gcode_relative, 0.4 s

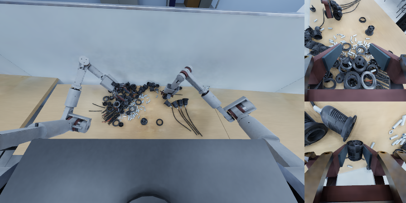R 562 -121 47, 22 13 -97, 15 97 17, 36. L 509 184 130, -27 -65 -71, -94 34 4, 66. Base. Head 0 60. Camera 117 -2 744, 50 -1 -87, 0 -100 1

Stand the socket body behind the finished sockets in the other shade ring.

T1 G91 G1 X-53.5 Y14.5 Z78.8 A17.3 B9.6 C-21.1 S0.0
T2 G91 G1 X65.9 Y-86.8 Z-16.6 A6.8 B-2.1 C25.1 S49.6
M100 (base) 0.0 0.0 0.2
